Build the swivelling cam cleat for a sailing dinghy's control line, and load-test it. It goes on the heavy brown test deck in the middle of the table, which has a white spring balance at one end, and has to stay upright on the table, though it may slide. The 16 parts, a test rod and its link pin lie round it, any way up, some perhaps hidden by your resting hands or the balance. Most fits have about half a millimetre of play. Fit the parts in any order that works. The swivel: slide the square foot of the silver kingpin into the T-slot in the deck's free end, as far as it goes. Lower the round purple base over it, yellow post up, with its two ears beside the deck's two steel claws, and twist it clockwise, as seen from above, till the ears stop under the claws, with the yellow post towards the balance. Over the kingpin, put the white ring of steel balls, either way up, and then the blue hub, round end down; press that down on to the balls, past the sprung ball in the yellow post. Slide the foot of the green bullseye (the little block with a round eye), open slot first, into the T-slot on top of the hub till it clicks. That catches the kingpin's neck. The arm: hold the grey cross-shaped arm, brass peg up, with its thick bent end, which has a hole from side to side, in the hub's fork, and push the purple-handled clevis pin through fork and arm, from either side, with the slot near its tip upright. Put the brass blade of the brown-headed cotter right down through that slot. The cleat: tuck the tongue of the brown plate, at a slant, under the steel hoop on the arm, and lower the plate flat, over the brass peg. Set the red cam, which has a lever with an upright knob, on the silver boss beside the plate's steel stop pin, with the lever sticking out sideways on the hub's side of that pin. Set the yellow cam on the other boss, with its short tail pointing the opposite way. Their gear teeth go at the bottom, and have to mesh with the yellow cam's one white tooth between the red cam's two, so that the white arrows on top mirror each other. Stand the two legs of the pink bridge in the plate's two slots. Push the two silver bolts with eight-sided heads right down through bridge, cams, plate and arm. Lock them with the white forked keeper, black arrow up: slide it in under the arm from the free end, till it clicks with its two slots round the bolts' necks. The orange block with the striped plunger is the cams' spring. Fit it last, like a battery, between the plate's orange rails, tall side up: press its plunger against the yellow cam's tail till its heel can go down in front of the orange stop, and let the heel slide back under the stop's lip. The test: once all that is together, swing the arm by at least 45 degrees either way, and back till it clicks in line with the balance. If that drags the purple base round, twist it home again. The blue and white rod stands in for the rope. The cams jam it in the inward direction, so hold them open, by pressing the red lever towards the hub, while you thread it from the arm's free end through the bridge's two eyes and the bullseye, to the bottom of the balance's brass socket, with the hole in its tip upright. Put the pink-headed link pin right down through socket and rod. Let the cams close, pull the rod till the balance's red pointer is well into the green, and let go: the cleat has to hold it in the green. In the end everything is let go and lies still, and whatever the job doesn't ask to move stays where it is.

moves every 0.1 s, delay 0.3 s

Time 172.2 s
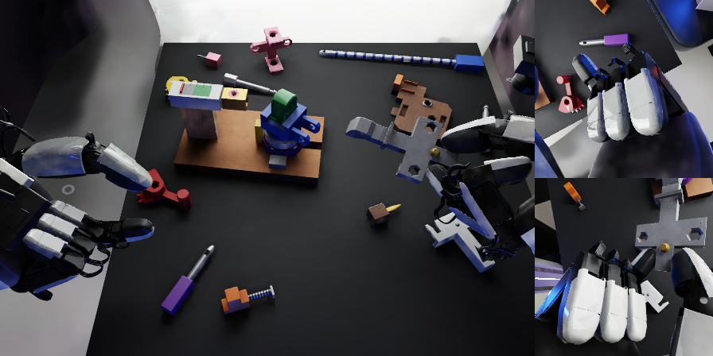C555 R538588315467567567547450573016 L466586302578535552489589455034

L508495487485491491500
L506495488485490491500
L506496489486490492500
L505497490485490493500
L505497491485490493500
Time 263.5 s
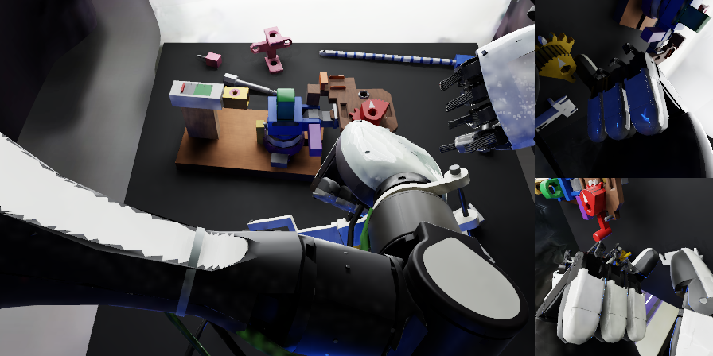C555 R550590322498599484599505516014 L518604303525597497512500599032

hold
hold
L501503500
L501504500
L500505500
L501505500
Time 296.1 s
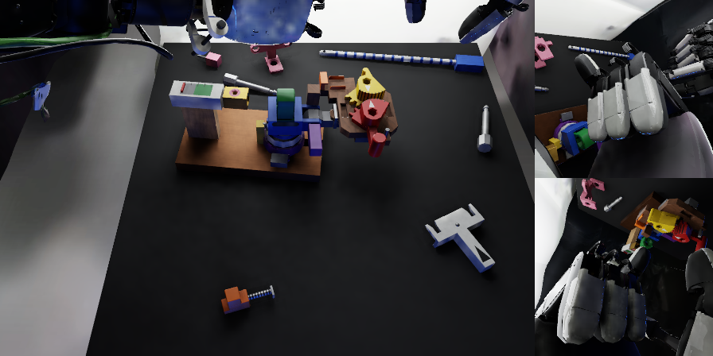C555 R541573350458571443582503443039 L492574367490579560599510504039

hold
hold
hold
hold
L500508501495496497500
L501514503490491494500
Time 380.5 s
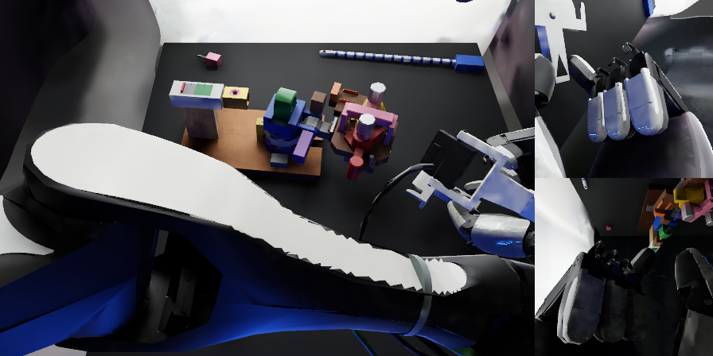C555 R540564351440556443552474419021 L548604315478596518562499578012

L500502512500490499491
L500500510501492500491
L500500507500493500491
L500501505500493500491
L499501505500493500491
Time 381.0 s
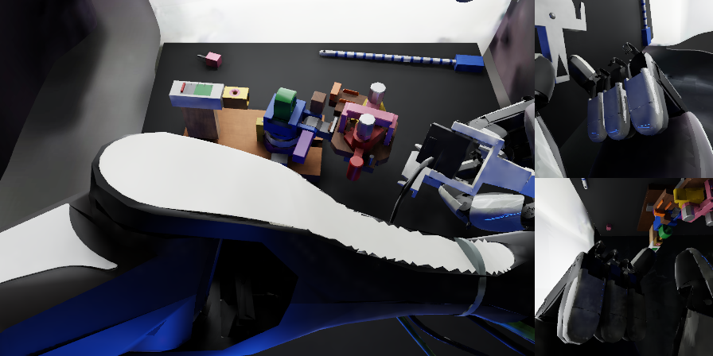C555 R540564351440556443552474419021 L547605320476596515550499586012

L499500506500493500491
L499500506500493499491
L501499504501496499491
L502499501
L502500499
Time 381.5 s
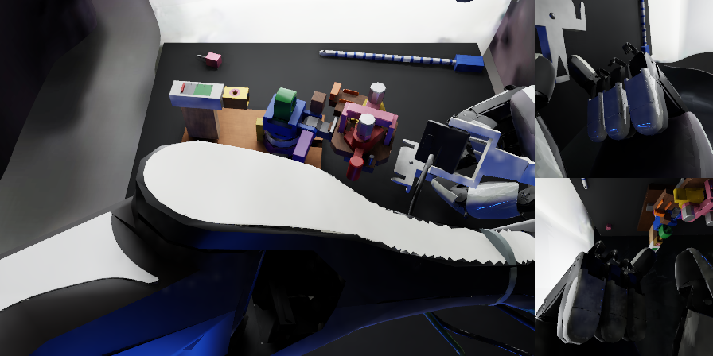C555 R540564351440556443552474419021 L546605323474596512540499592012

L502500499
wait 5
L496500501
L493500502
L492500502
L490500503
L490500504
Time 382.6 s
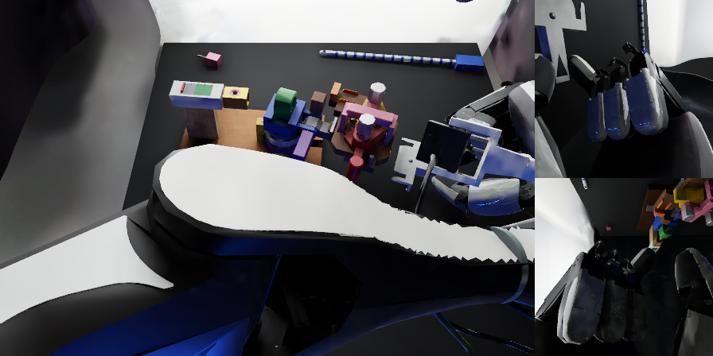C555 R540564351440556443552474419021 L546605324474596513538498593012

L490500504
L491500504
L495500502
L497500501
hold
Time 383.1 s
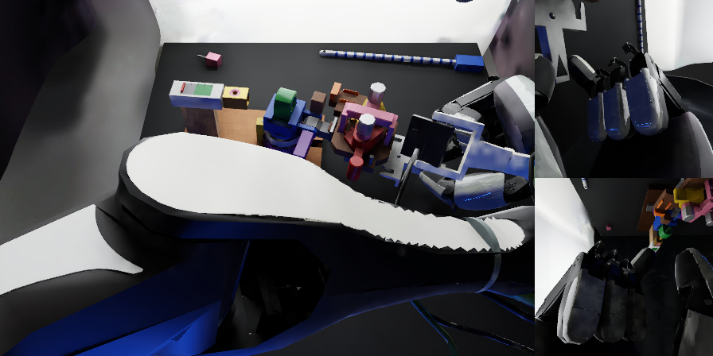C555 R540564351440556443552474419021 L542605325474596513537498593012

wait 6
L500499500
L500498500
L499498501
L498499501
L497499501
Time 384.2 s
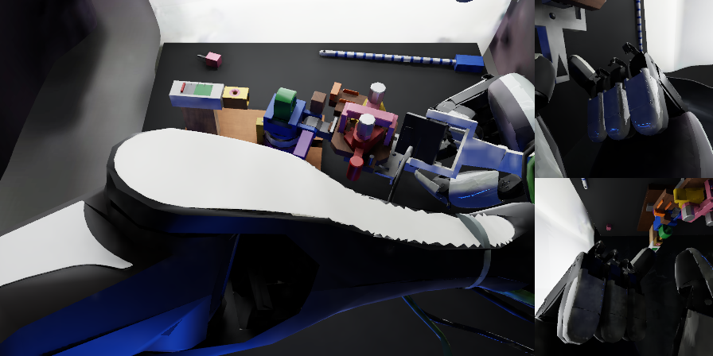C555 R540564351440556443552474419021 L541605325474596513537498593012

L497499501
L497499501
L497499501
L497499501
L497499501
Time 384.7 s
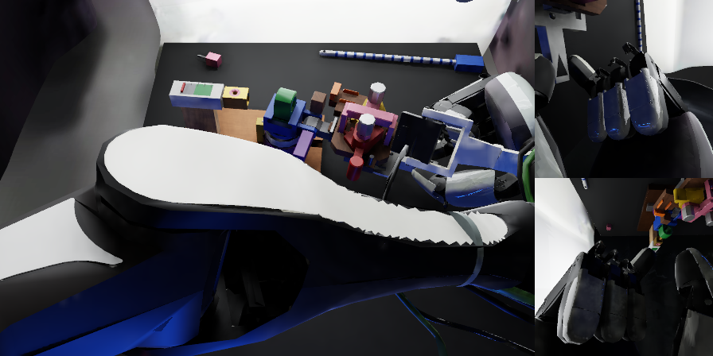C555 R540564351440556443552474419021 L540604326474596513537498593012

L497498501
L497498502
L497498502
L498498502
L498498501
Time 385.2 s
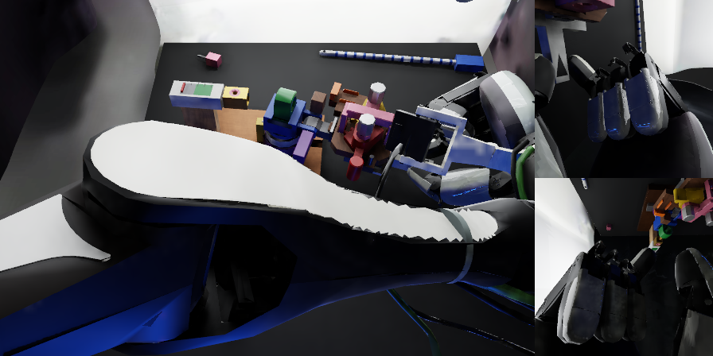C555 R540564351440556443552474419021 L539604326474596513537498593012

L498499501
L498499501
L497499502
L497499502
L497499502
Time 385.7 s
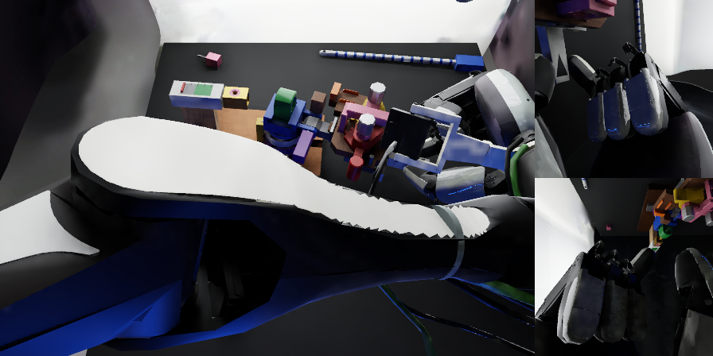C555 R540564351440556443552474419021 L538604326474596512537498593012

L498499502
L498498502
L498498502
L497498502
L497499502
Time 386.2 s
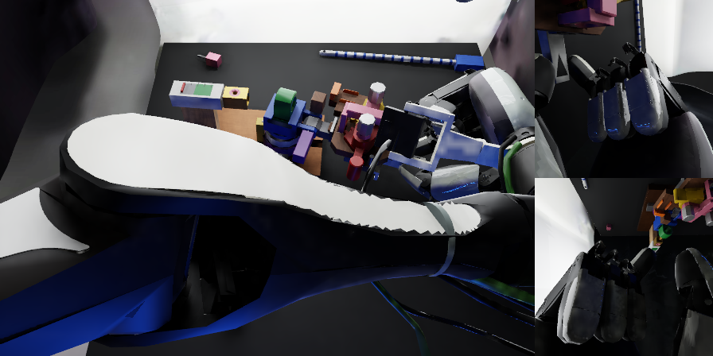C555 R540564351440556443552474419021 L537604327474596512537498593012

L497500502
L498499502
hold
hold
hold
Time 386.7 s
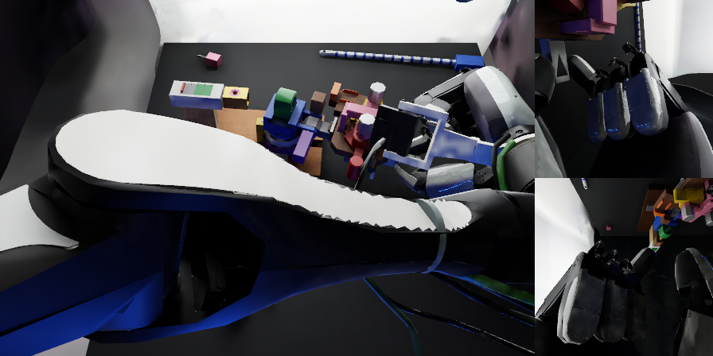C555 R540564351440556443552474419021 L535604327475596512537498593012

L500499501501500501491
L499498501502499501491
hold
hold
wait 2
L499499500
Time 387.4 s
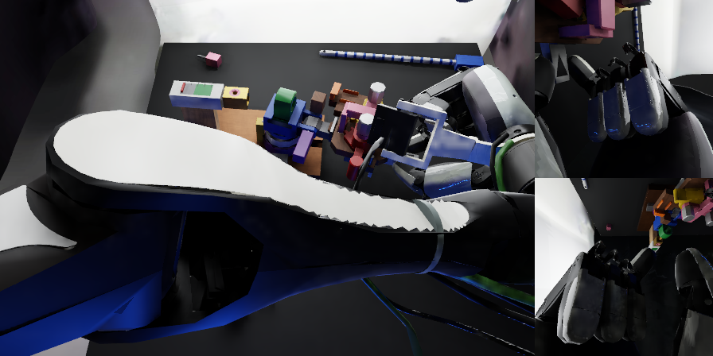C555 R540564351440556443552474419021 L535604328474596513537497593012

L498499501
L496499502
L495499503
L494500503
L493500504
L492500504
L491499504
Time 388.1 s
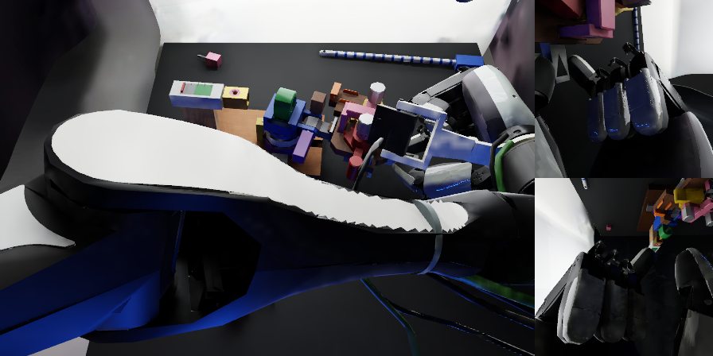C555 R540564351440556443552474419021 L535603328474596513537497593012

L492499503
L494500503
L497500502
L497500502
L497500501
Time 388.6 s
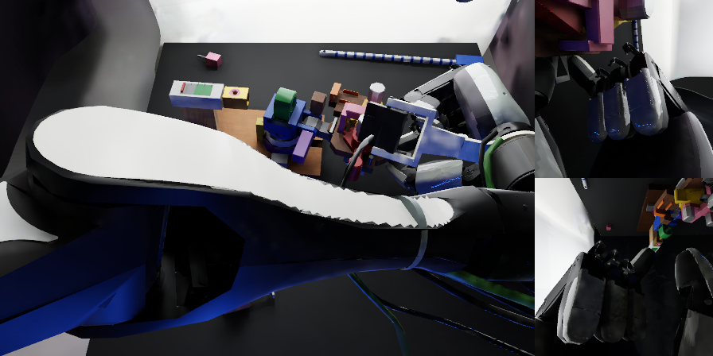C555 R540564351440556443552474419021 L533603328474596513537497593012

L498500501
L498500501
L498500501
L498500501
L498500501
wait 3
L502500506500495500491
L504500511500491500491
L505500508500492500491
L505500508500493500491
L504500508500492500491
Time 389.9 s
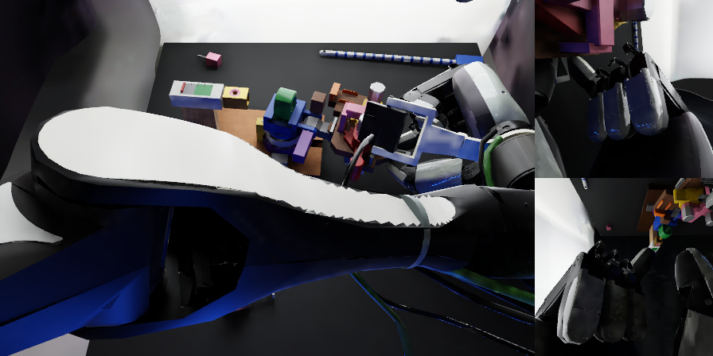C555 R540564351440556443552474419021 L533603329474596513534497594012

L504499508500492500491
L504499505500495500491
L504500505500495500491
L503500506500494500491
L503499507500494500491
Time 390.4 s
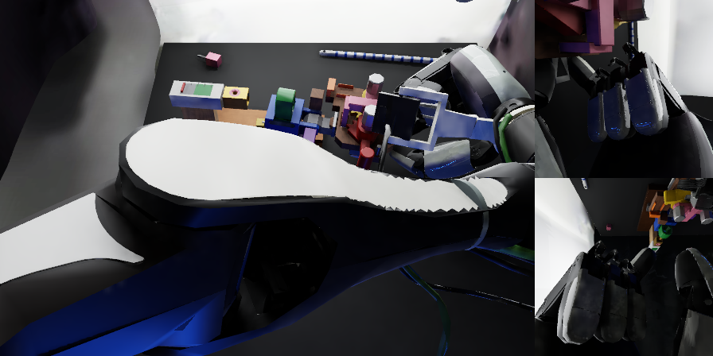C555 R540564351440556443552474419021 L534604334472595510522497598012

L503499506500494499491
L503499503500496499491
L503499501
L502500499
L502499499
